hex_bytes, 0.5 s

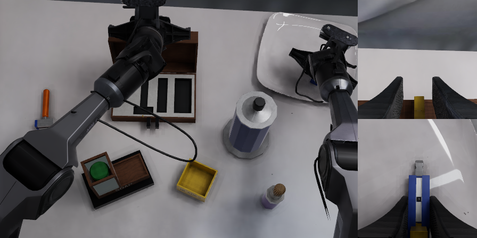R 349 963 533, 26 87 42, 84 1 -54, 20. L -57 804 563, 2 62 79, 100 0 -3, 30. Camera 985, 0 92 39, 100 0 0

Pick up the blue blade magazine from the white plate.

800800800800800800FFF8037FE7FE800800800AD9
